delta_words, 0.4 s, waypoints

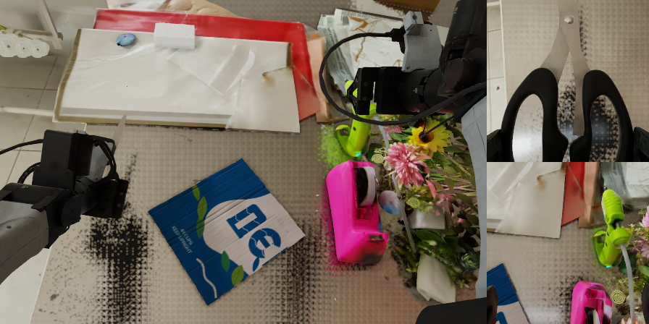R 265 421 412, -13 75 65, 99 6 13, 98. L -220 627 319, -6 83 55, 99 14 -9, 85. Camera 714, 8 84 53, 100 -9 0

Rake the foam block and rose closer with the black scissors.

R left 20 down 7 away 56 tipaway 6 ccw 5 tipleft 3 L left 7 up 48 away 60 tipaway 8 cw 4 tipleft 9 close 42
